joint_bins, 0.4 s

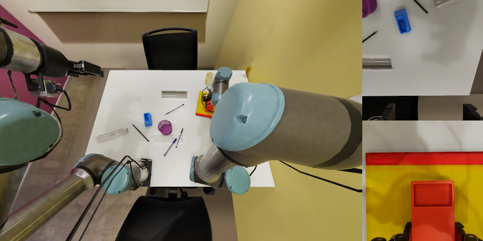R joints 78 -75 125 -140 -90 -1, 482 -232 21, 0 0 -100, 20 98 0, 56. L joints 72 -127 111 -103 -82 -15, 374 320 439, 50 -1 -86, 2 100 0, 88. Camera 71 -14 764, 35 0 -94, 0 -100 0

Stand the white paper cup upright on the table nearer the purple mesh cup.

128 122 126 137 127 128 227 128 128 128 128 128 128 255
